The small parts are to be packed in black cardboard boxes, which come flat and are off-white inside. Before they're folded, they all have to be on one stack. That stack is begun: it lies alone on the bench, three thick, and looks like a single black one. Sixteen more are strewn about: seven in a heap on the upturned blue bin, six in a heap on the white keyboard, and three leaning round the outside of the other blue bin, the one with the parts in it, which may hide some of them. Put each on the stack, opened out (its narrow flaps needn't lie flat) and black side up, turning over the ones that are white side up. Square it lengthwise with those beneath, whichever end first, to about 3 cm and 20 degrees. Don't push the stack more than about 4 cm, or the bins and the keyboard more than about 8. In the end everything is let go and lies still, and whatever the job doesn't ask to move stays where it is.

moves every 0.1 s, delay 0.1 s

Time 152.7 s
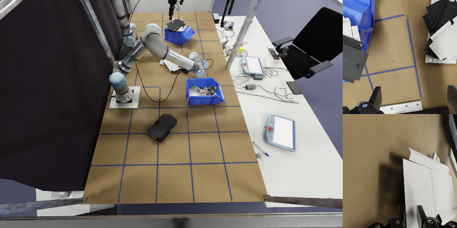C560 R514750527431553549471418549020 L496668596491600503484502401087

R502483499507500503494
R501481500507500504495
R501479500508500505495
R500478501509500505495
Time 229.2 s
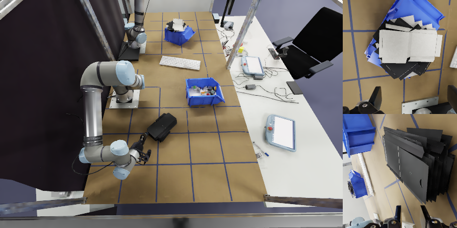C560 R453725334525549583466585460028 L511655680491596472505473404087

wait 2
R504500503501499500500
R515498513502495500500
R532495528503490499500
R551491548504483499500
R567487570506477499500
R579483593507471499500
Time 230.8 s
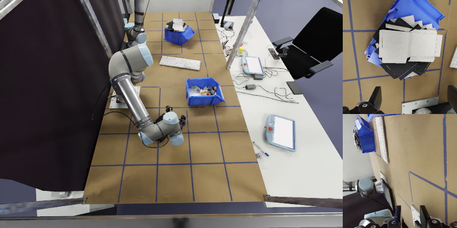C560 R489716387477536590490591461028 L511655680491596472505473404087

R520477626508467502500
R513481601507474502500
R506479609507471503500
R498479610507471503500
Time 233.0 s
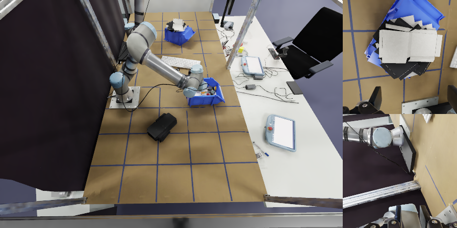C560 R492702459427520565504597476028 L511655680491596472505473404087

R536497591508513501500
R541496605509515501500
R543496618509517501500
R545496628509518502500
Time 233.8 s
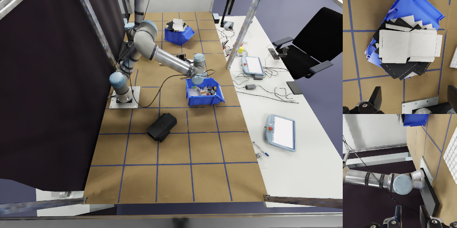C560 R509700507444509582498599488028 L511655680491596472505473404087

R529500603506516502500
R528501609505517503500
R527503614505518503500
R526506625504520503500
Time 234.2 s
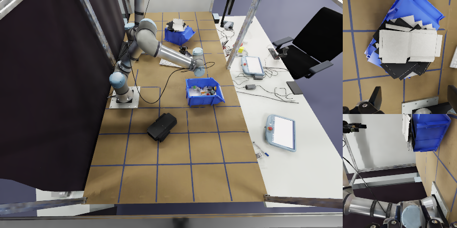C560 R516700535456503590495600494028 L511655680491596472505473404087

R520506600503516503500
R518508603502517503500
R515511604502518503500
R512514610501520503500
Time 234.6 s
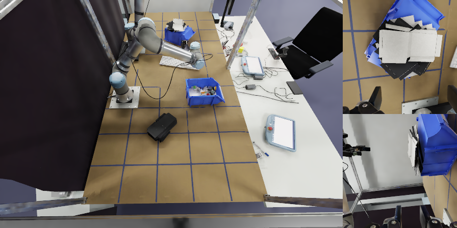C560 R521701562470499595492600498028 L511655680491596472505473404087

R509516613500521503500
R505519609499521503500
R501521602499520502500
R498522592498518502500
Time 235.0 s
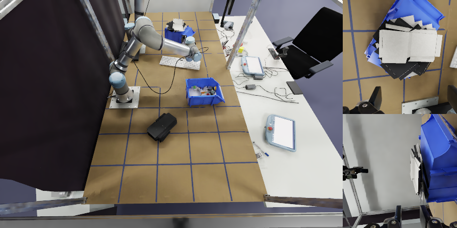C560 R522704589486498599489599500028 L511655680491596472505473404087

R496522581498517502500
R494520569497515501500
R494518556497513501500
R494515544498510501500
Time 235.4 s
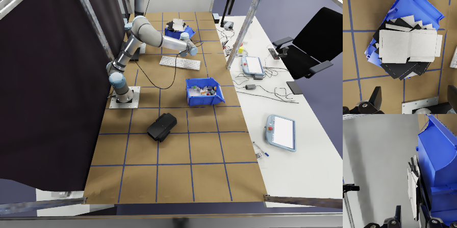C560 R521708609500500600488599500028 L511655680491596472505473404087

R496512531498507501500
R498508519499504500500
R500506511
R501504505
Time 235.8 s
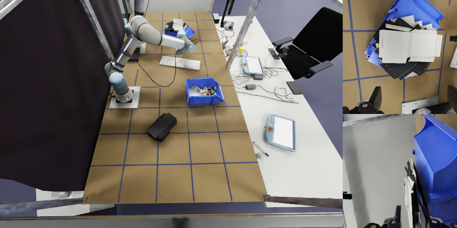C560 R519711618506502600487599499028 L511655680491596472505473404087

R502503502
R502502501
R502502500
R502502500
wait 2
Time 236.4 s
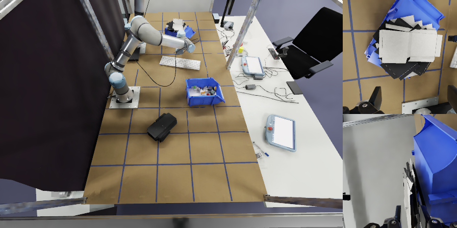C560 R520712619507502600487599499028 L511655680491596472505473404087

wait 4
R500498505
R501497511500501501500
R501495517
R501495522
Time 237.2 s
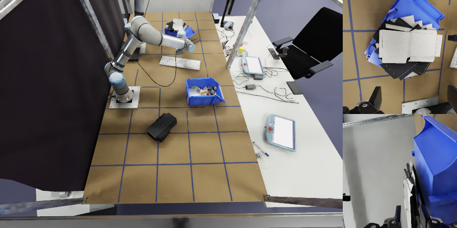C560 R520712619508502600487599499028 L511655680491596472505473404087

R501495520
R501497521
R501498522
R500500523
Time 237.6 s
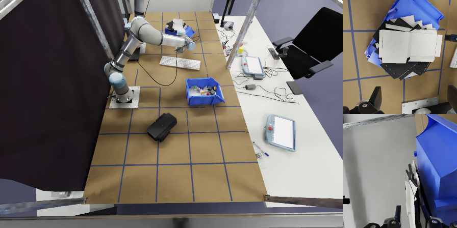C560 R521710624508502600487599499028 L511655680491596472505473404087

R500500524
R500501522
R500501518
R500501514
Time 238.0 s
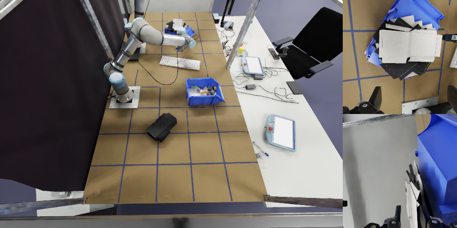C560 R521710630508502600487599499028 L511655680491596472505473404087

R500500510501500500472
R499500508501500500472
R499499505500500500472
R499498504
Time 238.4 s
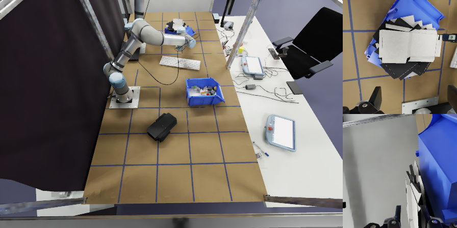C560 R521710632508501600487599500024 L511655680491596472505473404087

R499497502500500500480
R499497501500500500494
R499492499
R498486498
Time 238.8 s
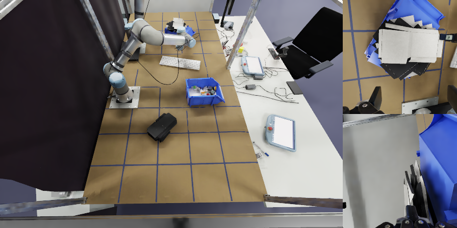C560 R521710633508501600487599500001 L511655680491596472505473404087

R498481496
R498479496
R498478494
R498477494
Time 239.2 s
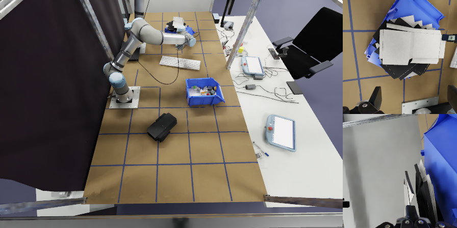C560 R521707632509501600487599500001 L511655680491596472505473404087

R498476494
R498478494
R499483496
R499489497
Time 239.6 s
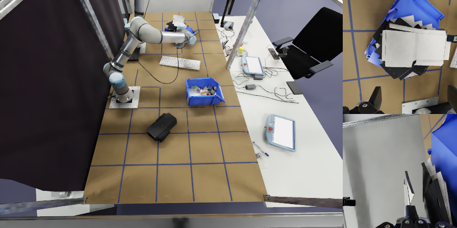C560 R521702631509501600487599500001 L511655680491596472505473404087

R499493498
R499495499
R499496499
R499497500
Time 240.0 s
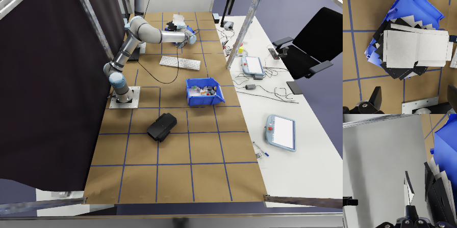C560 R521700630509501600487599500001 L511655680491596472505473404087

R499498500
hold
hold
hold
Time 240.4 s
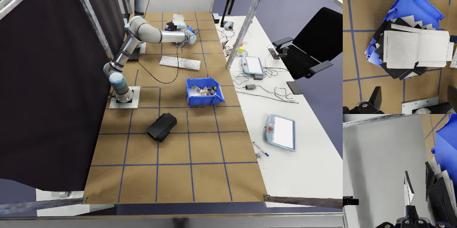C560 R521699630508501600487599500001 L511655680491596472505473404087

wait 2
R501501497500500501499
R507500488500500504499
R515499473500499509499
R526497455500499514499
R535496435501499520499
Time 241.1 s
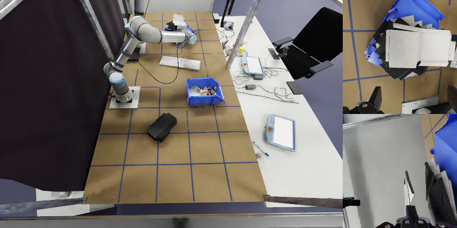C560 R522699628508502600484599500001 L511655680491596472505473404087

R542494415501499525499
R546492395501499531499
R547489377502499536499
R536491401502499529499
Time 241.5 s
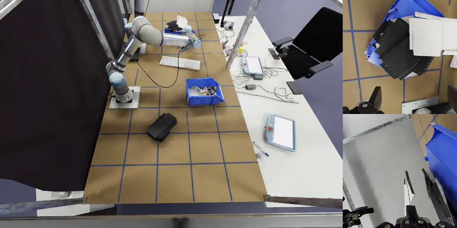C560 R532698609507503600465594500001 L511655680491596472505473404087

R533489389502499532499
R528486376503499536499
R521489399502499529499
R517485381503499534499
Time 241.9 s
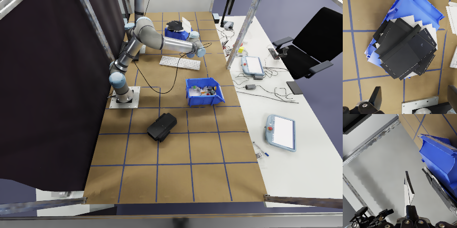C560 R541695582505503600440580501001 L511655680491596472505473404087

R511482367504499539499
R507485392504499532499
R500481376505499536499
R492477364506498540499
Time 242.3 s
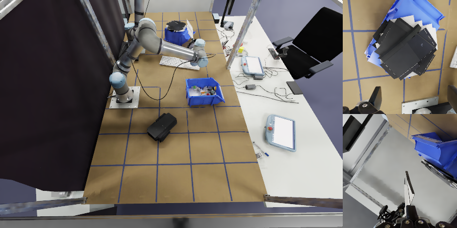C560 R545691553504501600420560502001 L511655680491596472505473404087

R491481390505498532499
R482477377506498536499
R472474370507497539499
R475479396506497531499
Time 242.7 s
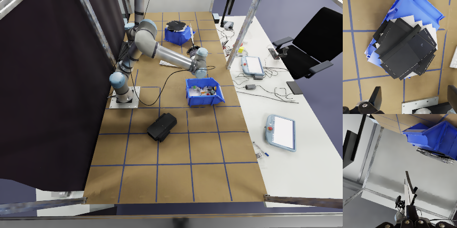C560 R543686524502498600406533503001 L511655680491596472505473404087

R466476387507497535499
R457473384508496536499
R464478408506497529499
R455475402507496531499
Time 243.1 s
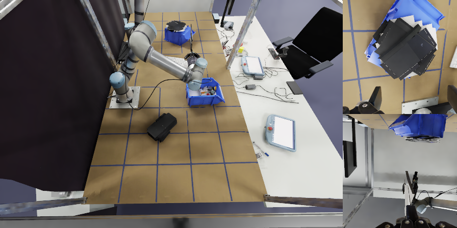C560 R536680496501493600400504501001 L511655680491596472505473404087

R448473402508495532499
R441471399509494534499
R436470401509494534499
R435471409509494532499
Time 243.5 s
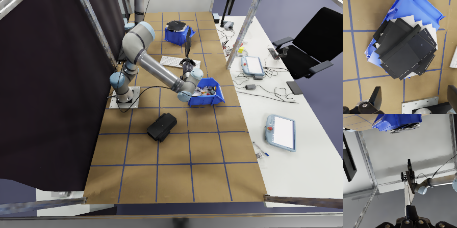C560 R524674472500487599403478497001 L511655680491596472505473404087

R438473421508494528499
R445477435507495523499
R455481449506495518499
R467487464505497513499
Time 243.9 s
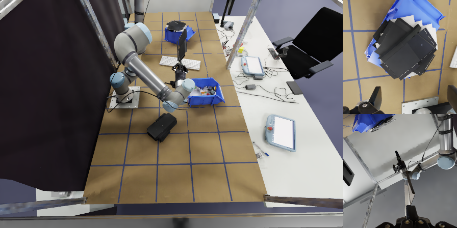C560 R510667452499480598411455490001 L511655680491596472505473404087

R479491477503498508499
R488495487502499505499
R494498493
R497499497
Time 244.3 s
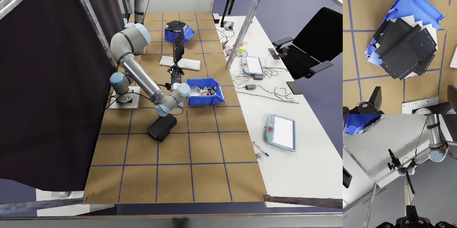C560 R504665445498477597415448486001 L511655680491596472505473404087

R498500499
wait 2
R500501497
R500504490499501502499
R499509479497502505499
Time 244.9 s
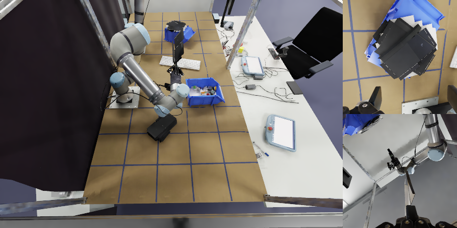C560 R503665445499477597416447486001 L511655680491596472505473404087

R498516465496504509499
R496523450494506513499
R493529436493509517499
R488535424492511520499
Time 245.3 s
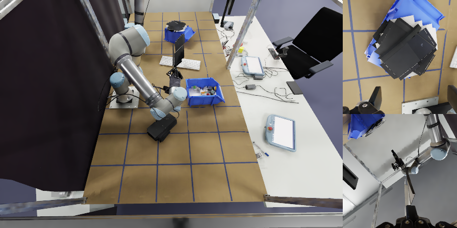C560 R502668437503480598419442490001 L511655680491596472505473404087

R483540413491514524499
R477544404491516527499
R470548398492518530499
R463550393493520532499
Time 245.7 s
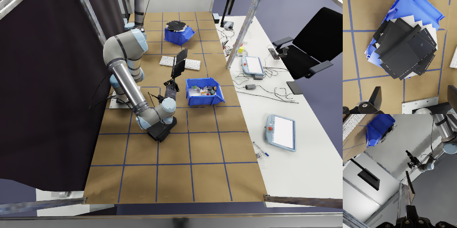C560 R499677417516489598432427503001 L511655680491596472505473404087

R455551391494522534499
R448552391495524535499
R458540418497519527499
R454539420498520527499
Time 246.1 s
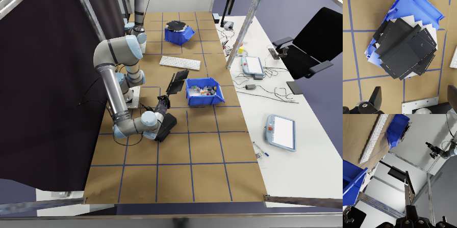C560 R489688391535502594456412518001 L511655680491596472505473404087

R449538422500521528499
R442540420501523529499
R437540420502524530499
R436539425503524529499
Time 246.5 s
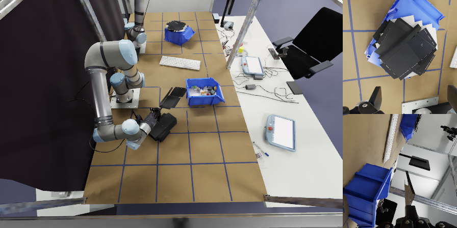C560 R478698372549513586481405525001 L511655680491596472505473404087

R438535434504523526499
R444531444504521523499
R453525456503517518499
R465518468503513513499
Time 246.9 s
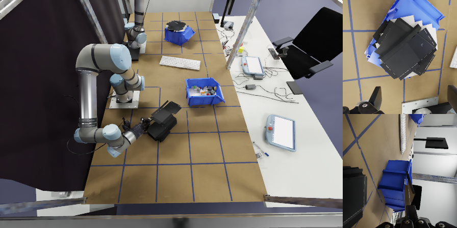C560 R463706355560523576508403523001 L511655680491596472505473404087

R477512480502508508499
R487507488501505505499
R493504494500502502499
R497503497
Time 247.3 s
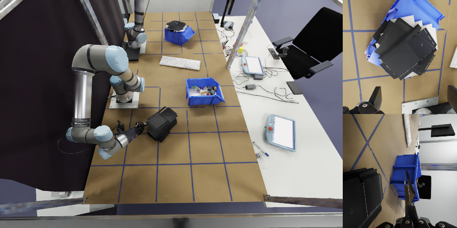C560 R456709349564527571518404521001 L511655680491596472505473404087

R499502499
hold
hold
hold
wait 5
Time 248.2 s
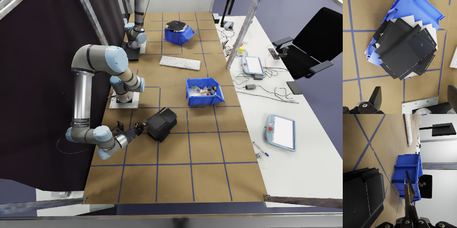C560 R456710349565528571518404521001 L511655680491596472505473404087

R500505500
R500511500
R500517500
R500521500
R500523500
R500524500
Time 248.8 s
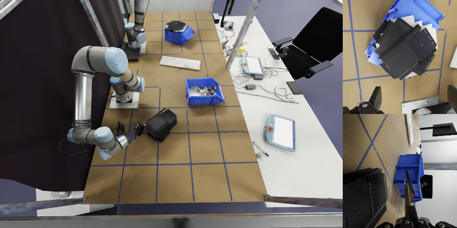C560 R456713349565528571518404521001 L511655680491596472505473404087

R499524500
R499524500
R499524500
R499525500
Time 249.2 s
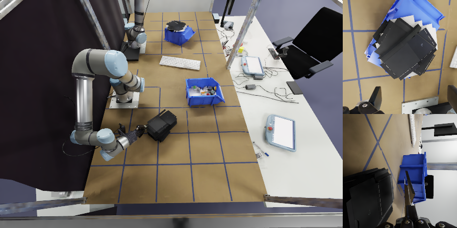C560 R456719349565528571518404521001 L511655680491596472505473404087

R499525500
R499525500
R499524499
R498523498
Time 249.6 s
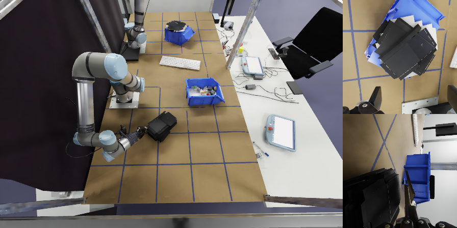C560 R456725349565528571518404521001 L511655680491596472505473404087

R497521497
R496519496
R497514497
R497511498
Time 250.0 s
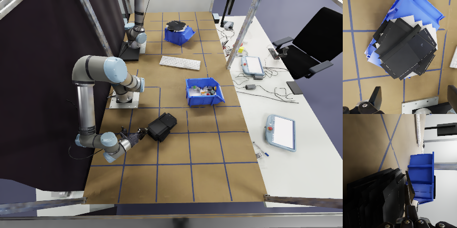C560 R455730349565528571518404521001 L511655680491596472505473404087

R498508498500500500527
R499506499500500500527
R499504499495500506527
R499503499489500511527
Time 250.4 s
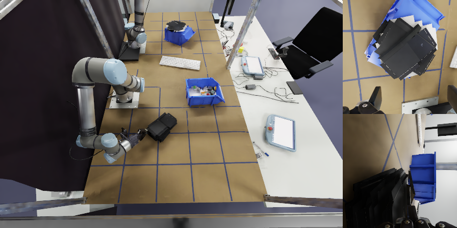C560 R455733348565528571518404521005 L511655680491596472505473404087

R496502496484500516520
R493501492480500519505
R489501488483500515500
R486500485488500511500
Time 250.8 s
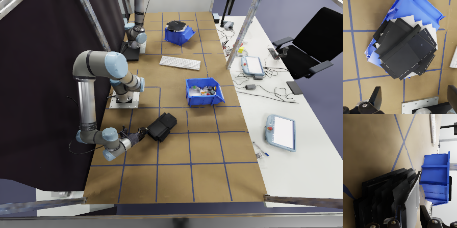C560 R454733347560542567529409531028 L511655680491596472505473404087

R485499484493500506500
R485499484496500503500
R487499485
R489493487
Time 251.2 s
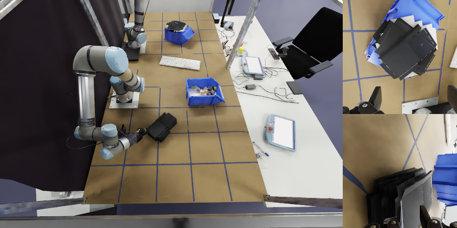C560 R451734344557551564534414538028 L511655680491596472505473404087

R491488490
R492483491
R493479492
R493476492
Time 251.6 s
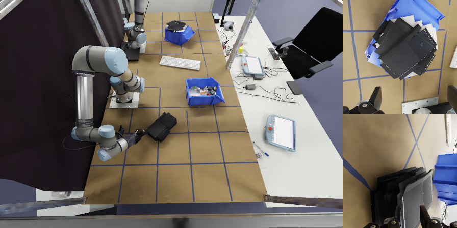C560 R449732342557552564535414539028 L511655680491596472505473404087

R494475492
R495480494
R496485495
R497491497
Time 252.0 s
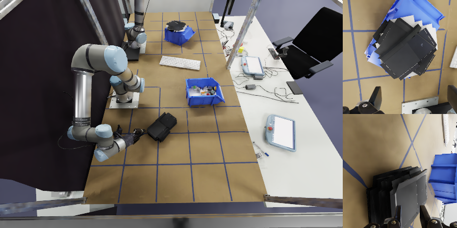C560 R448727340557552564535414539028 L511655680491596472505473404087

R498494498
R499496498
R499497499
R499498499
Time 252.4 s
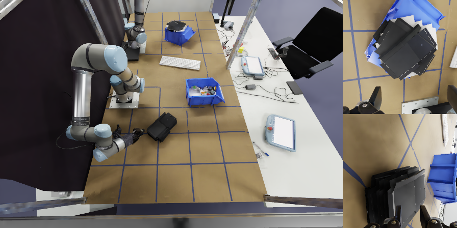C560 R447725340557552564535415539028 L511655680491596472505473404087

hold
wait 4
R505500503501500500500
R517497510503498499500
R536493524506495498500
